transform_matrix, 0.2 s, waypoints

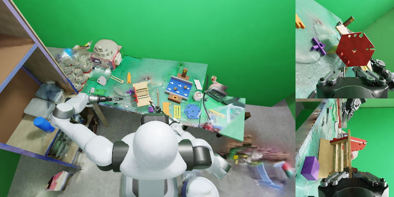R 466 -11 95, 79 61 0, 0 0 100, 6. L 503 215 86, 13 -96 -25, -56 -28 78, 23. Camera -128 30 1247, 48 -2 -88, -2 -100 1
right matrix: -0.609 0.001 0.793 0.466 0.793 0.003 0.609 -0.011 -0.002 1.000 -0.003 0.095; gripper: 0.006
left matrix: 0.821 -0.556 0.130 0.503 -0.039 -0.282 -0.959 0.215 0.569 0.782 -0.253 0.086; gripper: 0.023

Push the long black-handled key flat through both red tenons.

right matrix: -0.610 0.001 0.793 0.466 0.793 0.003 0.610 -0.010 -0.002 1.000 -0.002 0.095; gripper: 0.000
left matrix: 0.742 -0.662 0.108 0.505 -0.138 -0.308 -0.941 0.232 0.656 0.683 -0.320 0.082
